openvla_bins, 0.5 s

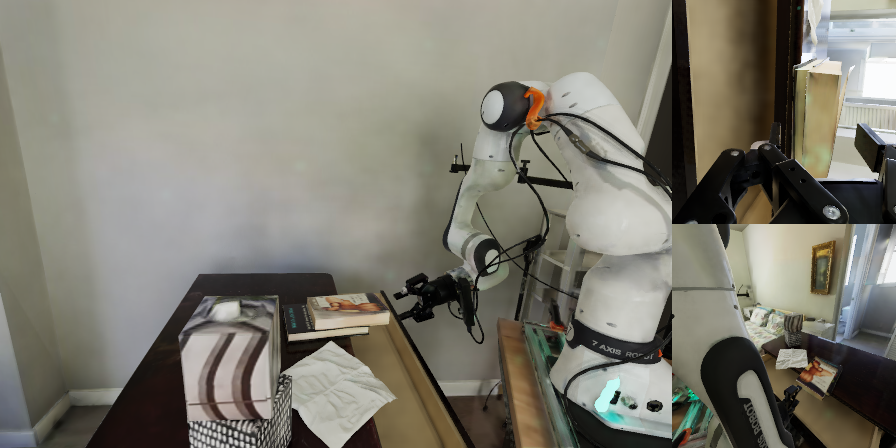R 178 235 921, -93 31 -19, -23 -92 -32, 66. Camera 507, 5 -96 -26

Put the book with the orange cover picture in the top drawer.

128 127 128 129 128 128 191
